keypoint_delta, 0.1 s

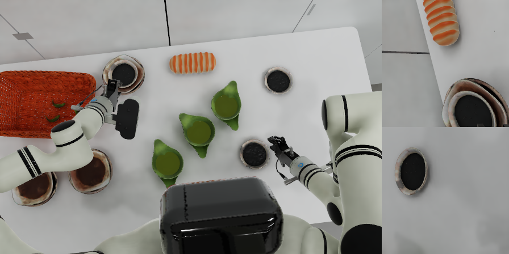R 235 970 163, -27 79 55, 33 61 -72, 21. L -203 914 308, 9 80 60, -18 60 -78, 22. Camera 1032, 0 98 21, 100 0 0

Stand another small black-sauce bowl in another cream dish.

R496492561523496514517502504 L545495487490510482512512487
